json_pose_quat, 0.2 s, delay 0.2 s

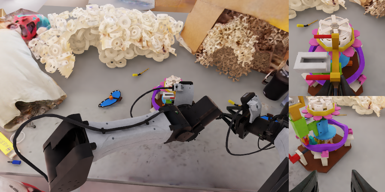R 347 -246 186, 63 70 -34, 74 -67 0, 39. L 354 -72 205, 87 10 -49, 12 -99 1, 9. Camera -66 -12 752, 62 8 -78, 13 -99 0
{"right": {"position": [0.347, -0.246, 0.186], "rotation": [0.233, -0.748, -0.334, -0.523], "gripper": 0.039}, "left": {"position": [0.354, -0.072, 0.205], "rotation": [0.026, -0.862, -0.052, -0.503], "gripper": 0.009}}

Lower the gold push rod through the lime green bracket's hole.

{"right": {"gripper": 0.040}, "left": {"position": [0.354, -0.071, 0.193], "rotation": [0.030, -0.866, -0.050, -0.497], "gripper": 0.007}}
